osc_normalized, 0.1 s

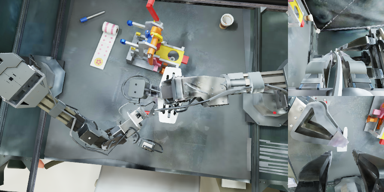R -67 -44 227, 8 4 -100, 100 -4 8, 37. L -66 -18 216, 66 -75 5, -9 -1 100, 10. Camera -196 22 919, 19 1 -98, 9 -100 1

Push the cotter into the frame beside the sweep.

[-0.004, -0.001, 0.037, 0.000, 0.000, 0.000, -0.27, 0.000, 0.000, 0.000, 0.000, 0.000, 0.000, 1.00]
